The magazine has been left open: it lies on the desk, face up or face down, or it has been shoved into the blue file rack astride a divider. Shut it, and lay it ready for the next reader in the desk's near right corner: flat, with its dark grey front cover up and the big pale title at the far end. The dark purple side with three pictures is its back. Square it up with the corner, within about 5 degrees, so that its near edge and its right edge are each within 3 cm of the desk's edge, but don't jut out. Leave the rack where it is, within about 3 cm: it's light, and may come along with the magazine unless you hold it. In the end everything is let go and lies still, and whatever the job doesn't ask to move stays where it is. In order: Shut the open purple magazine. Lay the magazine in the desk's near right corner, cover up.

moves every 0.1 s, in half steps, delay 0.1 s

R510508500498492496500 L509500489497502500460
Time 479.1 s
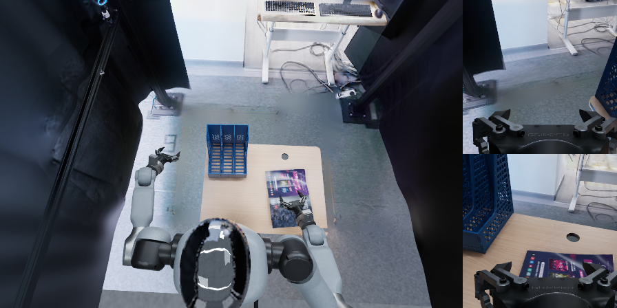C570 R580820314481557580597499524102e596733175 L409822378522561577596501472102e399770230

R520516501495484493500 L516502480493502499460
R537526502492476488500 L527502467490504500460
R544530503491470485500 L533500460488504498460
R552534503490468484500 L537498458487504497460
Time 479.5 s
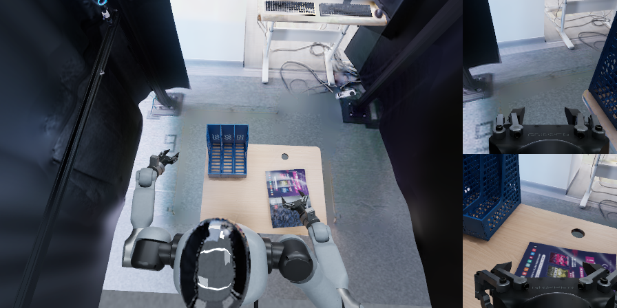C570 R583824313473561574593496537102e603731180 L412823373523565573596499470055e397769228

R553534502490468484500 L539498459488506498460e464478484
R550534502490468484500 L539498459488506498466e404438491
R548536501490470484500 L532502454487506500480
R548536501491470485500 L534504453486506501494
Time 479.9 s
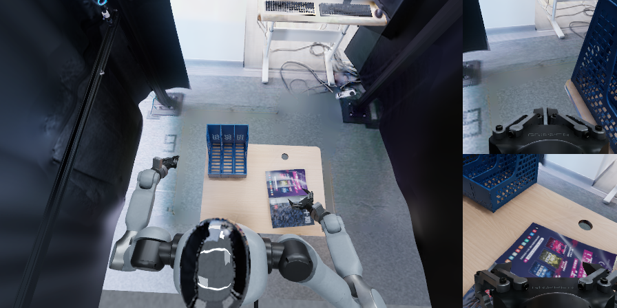C570 R592830313464570562581490558102e615727192 L419823365527570566595494468003e387762226

R547536500489468486500 L538506454487506500500e426434515
R548536501489468486500 L534504455489508501500
R550534505491468485500 L535504454487506500500
R550536502490470484500 L537502455486504499500e453446523
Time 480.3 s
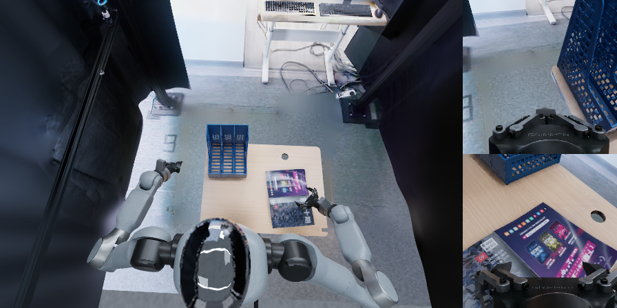C570 R600837313458577548563487576102e623726206 L426824356529576558594490466000e373750228

R550534502490470484500 L535500457487506500500e454446527
R547532505490470487500 L536498459490506500500
R550534505490470487500 L536500459488506498500
R551532508491470485500 L537500458487506497500e470458530
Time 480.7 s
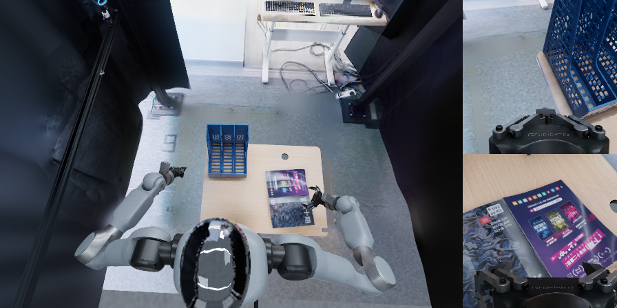C570 R610845312457585531542488590102e625729217 L433824347532581550592485465000e366741232

R546532507490470487500 L532498461487506500500e472458534
R543532507490470487500 L533498460489506501500
R543534507490470487500 L537500458488506498500
R523520506495484493500 L523500475494504498500
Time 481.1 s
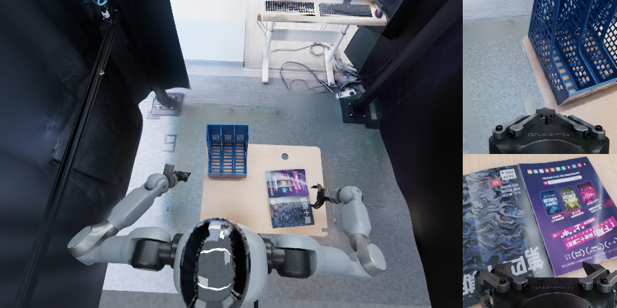C570 R619851312461591515519492598102e624735228 L440825338535585541591481463000e362735238

R521516506497488495500 L515498481494502501500e485474524
R527522499495482491500 L519500477493502499500e486474527
R525520505494482492500 L522498476494504501500
R512512505495490496500 L513500485
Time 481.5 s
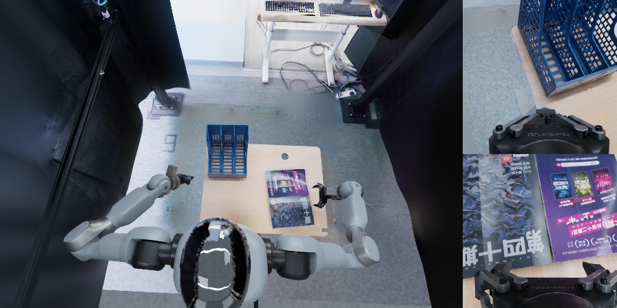C570 R625855312465594506506495600102e622739236 L444825333536586536590478463000e359731242

R510510503498492496500 L512498489496502499500e491478521
R513512497498490496500 L513498487e488472527
R512512502497490497500 L506500489497502500500
R512510502495490496500 L511500486
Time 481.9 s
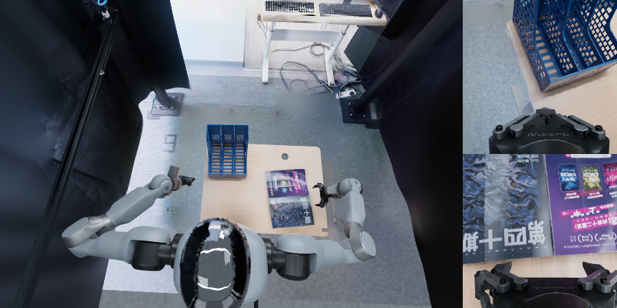C570 R627858312468595502498497600102e621741240 L446825330536587533590477463000e358728245

R510510503498492496500 L509498489497502500500
R510510500498492496500 L510498488496502499500e493478525
R508510499497492497500 L510500490e492472529
R503504503
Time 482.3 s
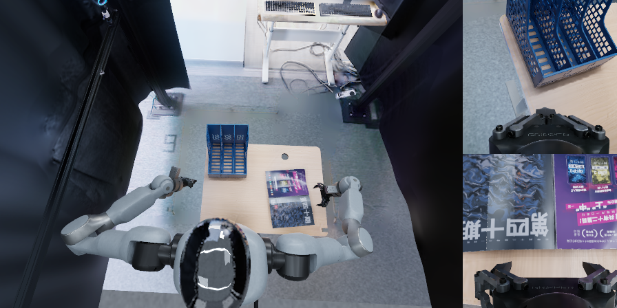C570 R630860312471596498492499600102e620742243 L448825328538588530589475463000e358726247

L503500497
hold
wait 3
R496516499 L515504491494502501500
R496532499 L529508480492504501500
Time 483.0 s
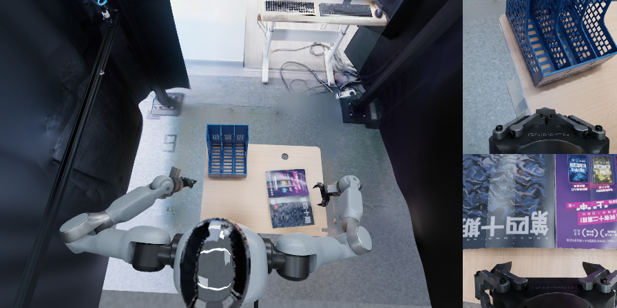C570 R630860312471596497491500600102e619743245 L449825327537588529589475462000e357725249

R483544499 L550512471490504497500e514524524
R477546499 L559516463485504496500e516524531
R461528491500508500500 L562516463484506497500
R449508484500512500500 L562518463484506497500
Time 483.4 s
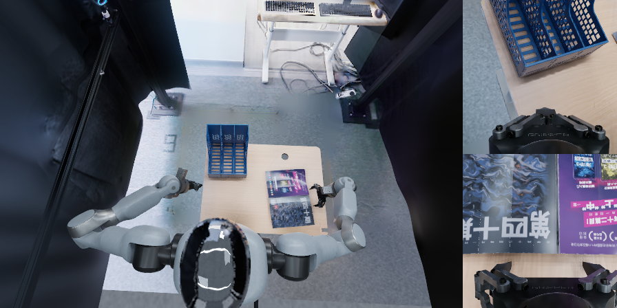C570 R627868312471596497492500600102e616747246 L459828321539590520588470462000e360730254

R445500476500514500500 L559518463484506497500
R442498476502516501500 L559520463484506497500e523514555
R441498475502516501500e515482450 L558520464486506499500
R442498476502516501500e514482455 L558520464486506499500
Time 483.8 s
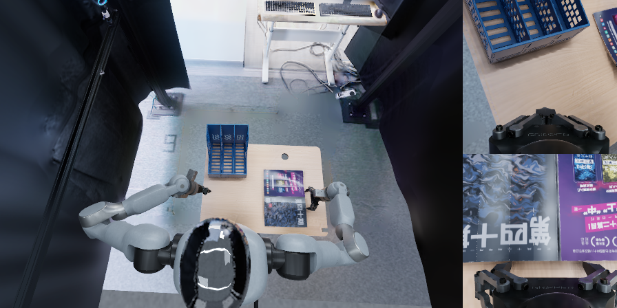C570 R616869308471596501504500600102e618746237 L471831312542591508585464463000e365735263

R442496473500514500500 L559520463483506499500e532522549
R440498472500516500500 L556520466483504499500e533518551
R439496476502516501500 L556520466486504499500
R439496476500516503500 L556520463486506499500
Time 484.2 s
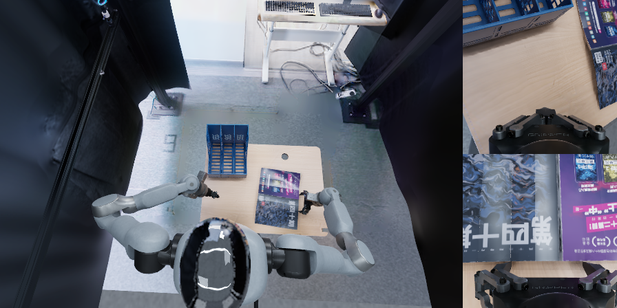C570 R605869303472596504517500599102e619743229 L483834305543590496584458464000e371739272

R462496487500508503500 L533512478490504500500
R468498489502506501500 L527512486493502499500e521498538
R466498491503510500500 L531514481490502500500e524496543
R460498486502510501500 L537512476490504500500
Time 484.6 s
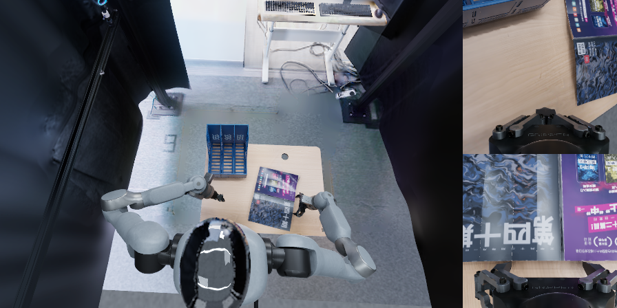C570 R598869299472596507525500597102e619742224 L491837299544589488582455466000e377742278

R475496493 L520510491
R480496496500504500500 L515508491496502499500e512488530
R478498498500506500500 L516508490e514482540
R475498495 L518506491496502499500
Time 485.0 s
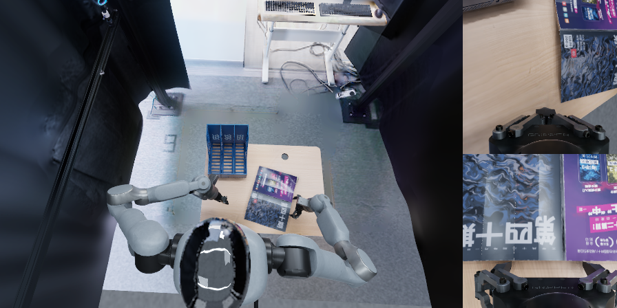C570 R593869297473596508529500596102e619742221 L496838296544588483581453466000e381742284

R480498496500504503500 L516506490
R484498497502506501500 L515506494497502500500
R486498499 L514506493496502499500e515480538
R483498496502504501500 L512506492e516472544
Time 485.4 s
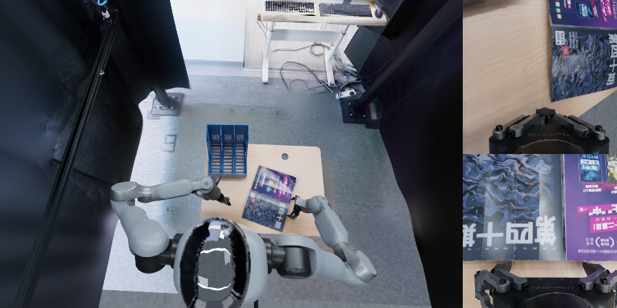C570 R590869296473596509532500595102e618742219 L500839294545587480581451467000e383741288

R483498499 L507506498499500502500
R488498498 L508504494
R493498502 L504502501
R496498502 Le506488515
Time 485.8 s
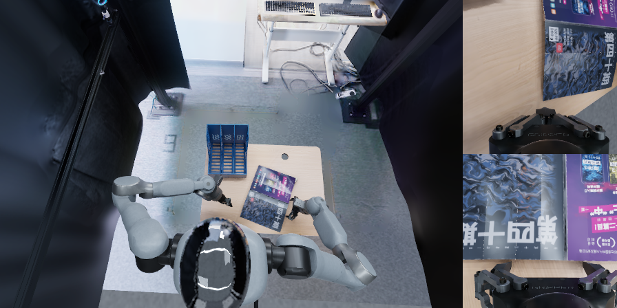C570 R588869295473596510533500594102e618742218 L501840293545587479581451467000e385738293

R496498502 Le506488515
R496498502
R497498503
hold
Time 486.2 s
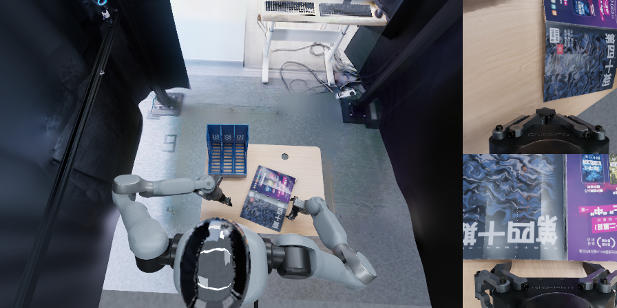C570 R588869295473596510533500594102e618742218 L501840293544587479581451467000e386737294

hold
hold
hold
hold
hold
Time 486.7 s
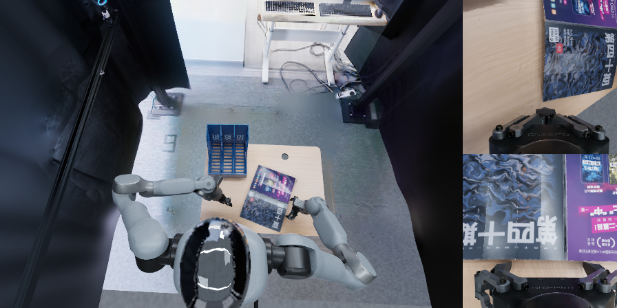C570 R588869296473596510533500594102e618742218 L501840293544587479581451467000e386737294

hold
R506474505498492499500 L511504493498502499500
R512448510500482497500 L521508486
R519432521503474497500 L526512480497502500500
R518432522503470497500 L527514476494500501500e531498528
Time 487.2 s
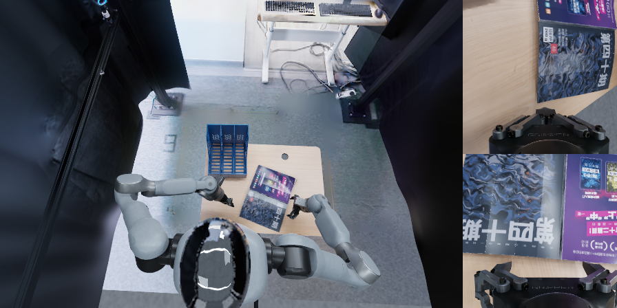C570 R589862297472596508526500597102e621738219 L504840292545587478580450467000e388738296

R518446520501476496500 L522512479e529490531
R506462531501474496500 L523514485499502502500
R494474542501466496500 L532516477497502500500
R489482558503464497500 L540516473496502499500
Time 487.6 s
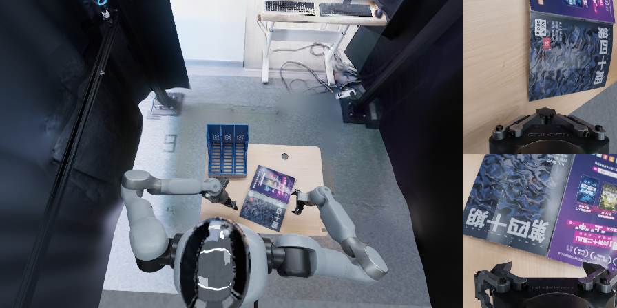C570 R590852302473596503505498600102e624734225 L510843288545586475580449468000e394739300

R486490561501464496500 L535520469494502501500
R483496561501464496500 L536520472496502499500e540510517
R481496564503464497500 L536520472496502499500e542508519
R483500561500464497500 L535520477497502500500
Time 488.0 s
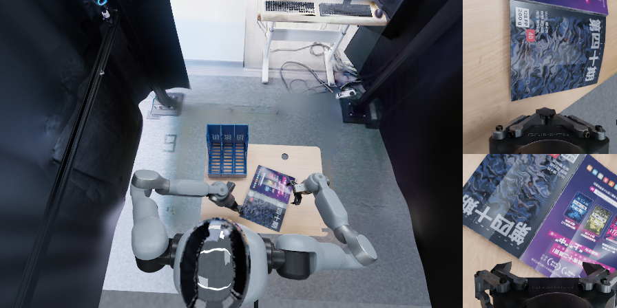C570 R586850314475597498478497598102e621741236 L519846281546584472579447469000e402743302

R484500564501464496500 L537518476496500499500
R482502566501466496500 L537518471
R482502563501466496500 L536520472494500501500
R483502561501464496500e477502582 L536520472e545514508
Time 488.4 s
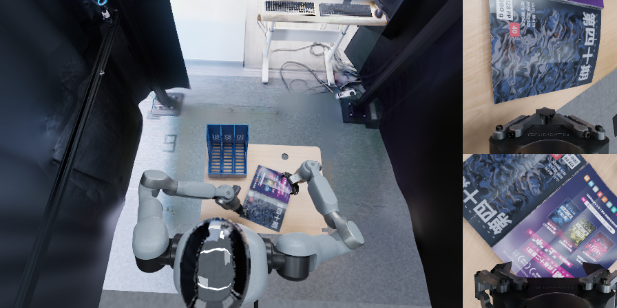C570 R582849327479597493453496588102e615748250 L527849277546583469578446470000e410746303

R483502561501464496500e478494583 L536522475496502499500e545512505
R488502562499464494500 L535524477
R485502563499464494500 L533528478497502500500
R486506561501464496500 L530534476494502501500
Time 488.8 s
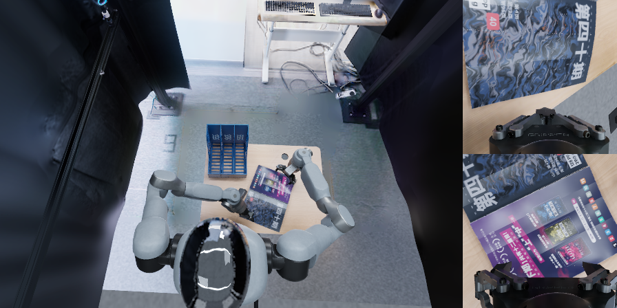C570 R577849340483598489431497572102e609748266 L535853272546582467577444470000e419749304

R489508561501466496500e470476581 L528540482
R492514558499466494500e470468584 L523544485
R501516555501466493500 L521540484497500500500
R503514534499480494500 L513526490
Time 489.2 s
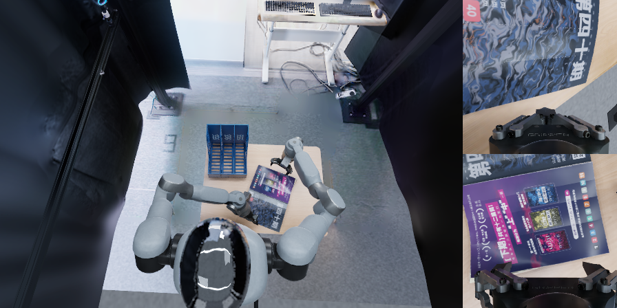C570 R572851353488598486415496552102e602744282 L541860268546581464577443471000e426754301

R526520516499486492500 L500514497
R521530509499488494500 L497506497
R525530507499488492500 L498502496
R524524509501490493500 L498502496
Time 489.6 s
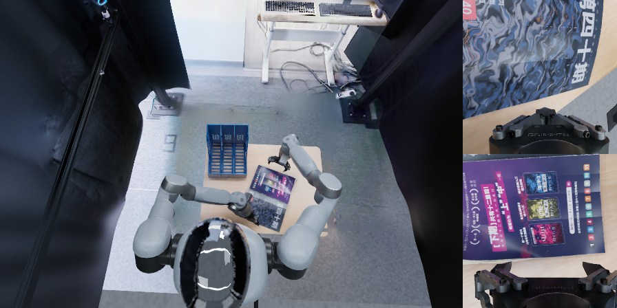C570 R572856357490599486410497543102e599734295 L542862268547581464577443472000e428755300

R521518506499492494500 L499502494
R519516505498494496500e474470538 L499500494
R521514506499494494500 L498500496
R525512507501494493500
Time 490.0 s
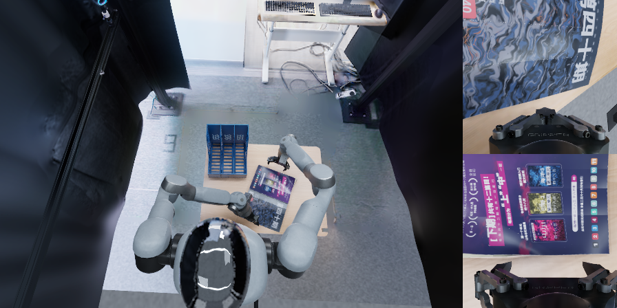C570 R572860359492599485408498538102e593728302 L542863267546581464577443472000e428755300

R516512505501494496500
R515510504
R514504501e479484519
R514502501e487488513
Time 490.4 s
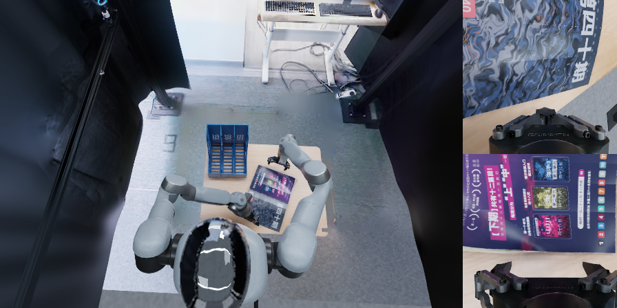C570 R573862359493599486406499535102e590726306 L542863267546581464577443471000e428755300

R516498503
R512500502
R510500500
R510500500
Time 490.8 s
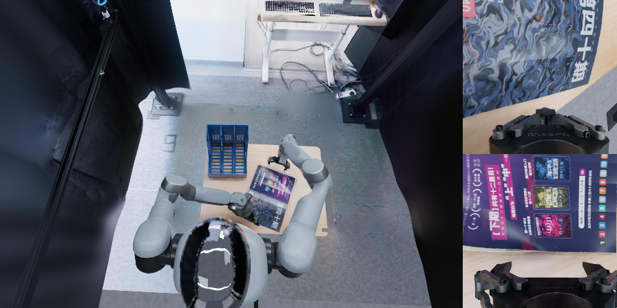C570 R574862359494599486406499535102e588724307 L542863267546581464577443471000e428755300

R507500501
R507500501
R504500501
hold
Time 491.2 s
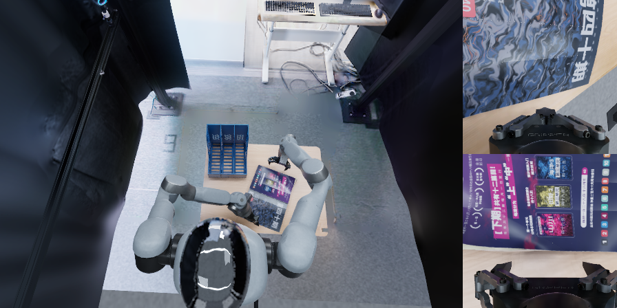C570 R574862359494599486406500535102e588724307 L542863267546581464577443471000e428755300

hold
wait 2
R501506498 L502504501
R500512497 L502508501
R497516497 L500512503
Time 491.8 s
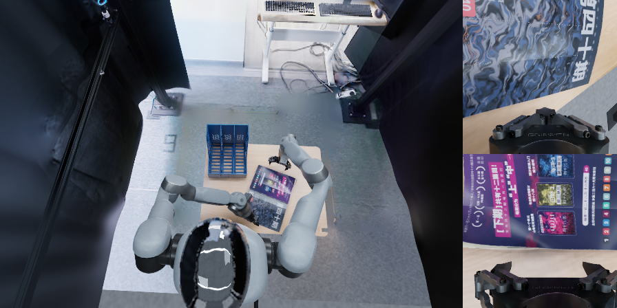C570 R575863360495599486406500535102e588725307 L542863267546581464577443471000e428756300

R494516495 L503512503
R497516497e478504511 L503510503
R497514497e478500511 L503508503
R502512501 L502508501
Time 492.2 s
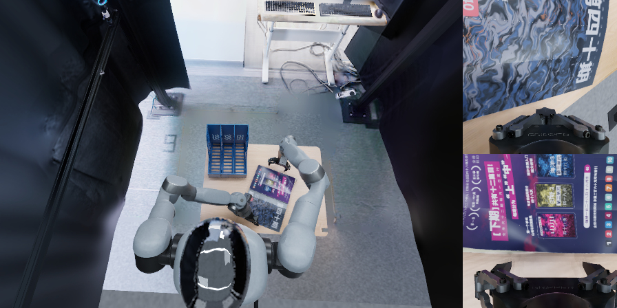C570 R575866359494599485406500535102e585726308 L542865267546581464577443471000e429756300

R500512503 L502508501
R497512500 L503506500
R497508497e480500509 L504504501
R496506499e480496512 L504506501
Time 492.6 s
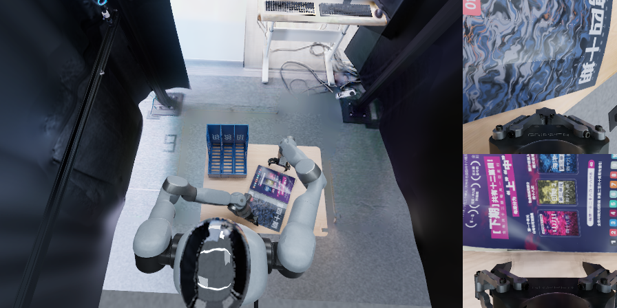C570 R575868359494599486406500535102e583728309 L542866267546581464577443471000e430757299

R503504503 L503506503
L502506501
R497502500 L502506501
R495504496 L502508501
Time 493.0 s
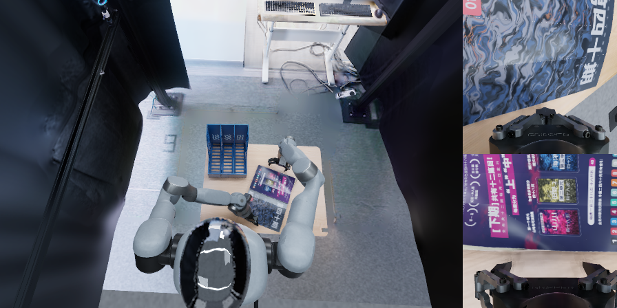C570 R575868360495599486406500535102e581727310 L542867267546581464577443471000e430757299

R495504496 L503508503
R496502499e486498507 L503506503
Re486496507 L502508501
R500500500500500500500 L500500500
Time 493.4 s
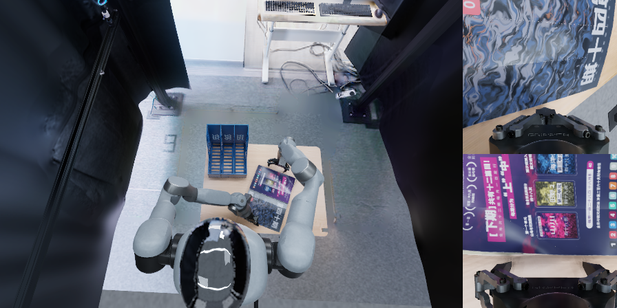C570 R574869359494599485406500535102e580727310 L543868267547581463577443472000e431757299

R500500500500500500500 L500500500
hold
hold
R500504497
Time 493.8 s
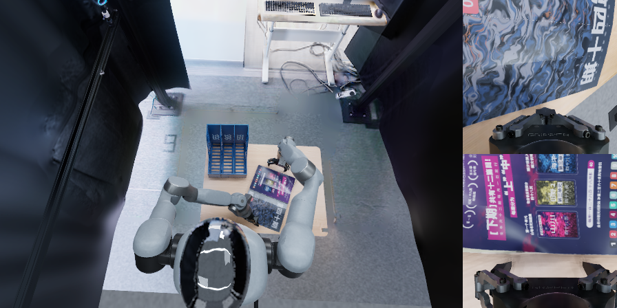C570 R574869359495599485406500535102e579727311 L543868267546581464577443471000e431757299

R500506497
R498506499
R497508500
R498508499
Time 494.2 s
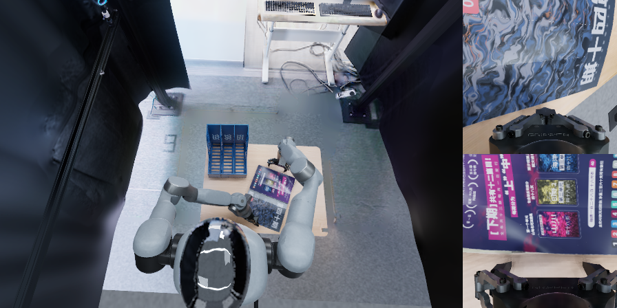C570 R575870359495599486406500535102e579727310 L543868267546581464577443471000e431757299

R497508497
R497508497
R500500500
R500500500
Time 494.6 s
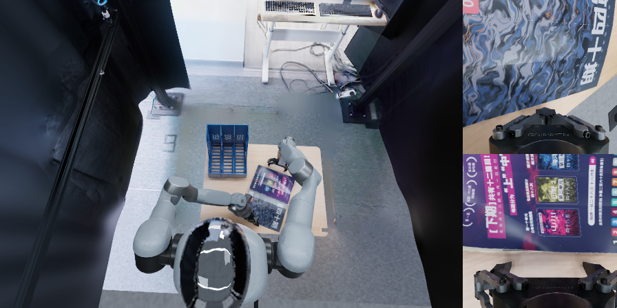C570 R575870359495599486406500535103e578728311 L543868267546581464577443472000e431757299

hold
hold
hold
Re507504495
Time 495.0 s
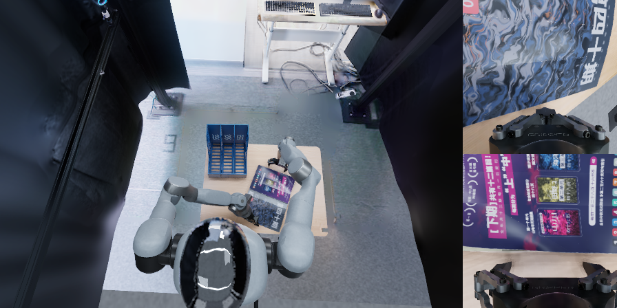C570 R575870359495599486406500535103e577728311 L543868267546581464577443472000e431757299

R496498499
R494496498
R491496485499500502500
R491498477496500502500
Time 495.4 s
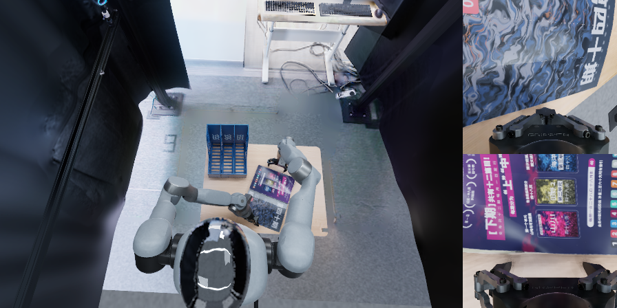C570 R574870359495599485406500535103e577727311 L543868267546581464577443471000e431757299

R494500469493500502500
R493500474
R491498470495500503500
R488498464493500502500
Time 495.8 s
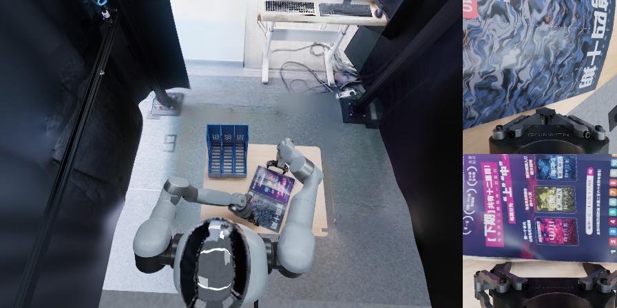C570 R572869355494598483406500535103e579725312 L543868267546581464577443471000e431757299

R486502457492500504500
R486504457492500504500
R489502463493500502500
R495500475
